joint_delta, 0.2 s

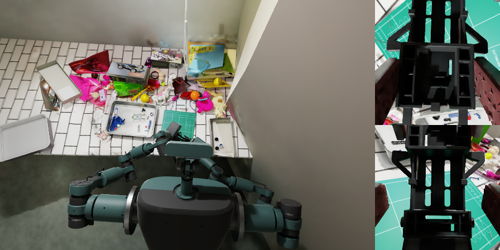R joints 158 -85 14 98 -21 -42 -153, 364 33 153, 62 69 -38, 79 -53 31, 59. L joints -157 -105 155 -111 -2 117 54, 390 84 181, 29 -17 -94, -79 51 -34, 44. Camera 46 1 1324, 34 1 -94, 6 -100 1

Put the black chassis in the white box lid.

R500499501492496508502499 L500500500500500500500456
